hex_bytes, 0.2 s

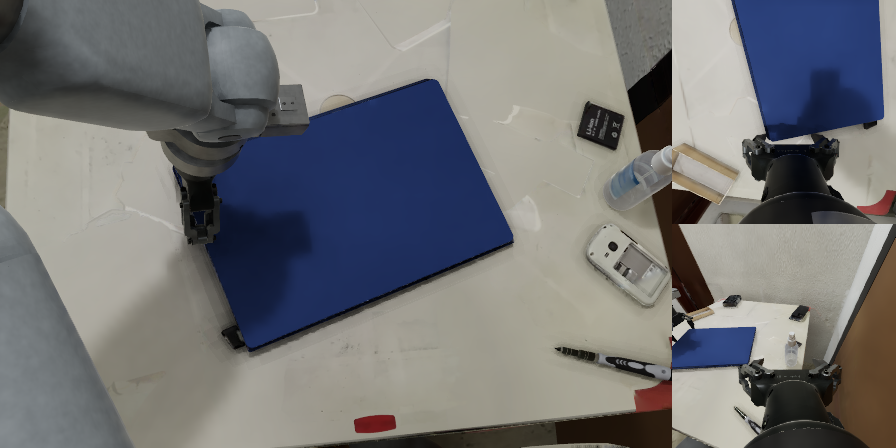R 509 699 237, -30 58 76, 93 2 36, 102. L -43 848 297, -11 99 0, 21 3 -98, 95. Camera 858, 14 94 31, 99 -15 0

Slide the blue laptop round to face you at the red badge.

80080080080080080000080E85F7FE8108157C217E
